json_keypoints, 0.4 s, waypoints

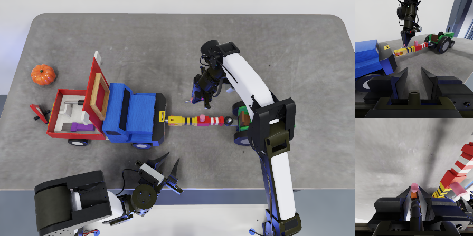R 427 -73 58, -13 40 -91, -99 -1 14, 17. L 213 4 60, 81 -53 -26, -56 -83 -3, 34. Camera 9 -5 835, 41 -1 -91, -1 -100 1
{"right": {"points": [442.2, -120.9, 166.9, 445.5, -73.3, 55.2, 408.5, -73.5, 60.2]}, "left": {"points": [116.3, 67.5, 90.4, 198.1, -18.8, 58.8, 228.2, 25.9, 60.6]}}

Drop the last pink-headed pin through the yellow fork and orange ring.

{"right": {"points": [406.8, -94.2, 193.4, 420.1, -59.3, 78.9, 401.6, -66.4, 76.3]}, "left": {"points": [116.5, 67.4, 90.3, 198.6, -18.5, 58.7, 228.3, 25.7, 60.5]}}
